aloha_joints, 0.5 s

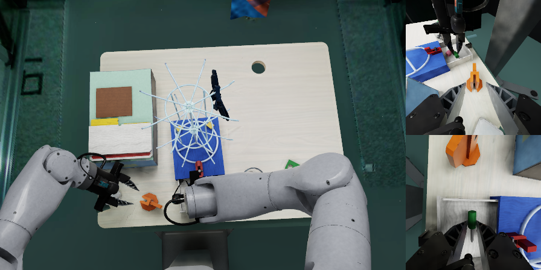R joints -41 -69 -30 -86 39 45 -7, 237 -14 33, 17 13 -98, 98 8 18, 15. L joints 78 -49 -48 -68 5 -29 -71, 232 165 93, -29 -64 -71, -91 41 0, 39. Camera 149 -38 1163, 23 -1 -97, -5 -100 0
[1.367, -0.848, -0.834, -1.185, 0.093, -0.500, -1.239, 0.50, -0.717, -1.198, -0.515, -1.502, 0.677, 0.783, -0.117, 0.19]

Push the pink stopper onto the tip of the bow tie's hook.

[1.367, -0.848, -0.834, -1.185, 0.093, -0.500, -1.239, 0.51, -0.699, -1.206, -0.575, -1.490, 0.725, 0.741, -0.158, 0.00]
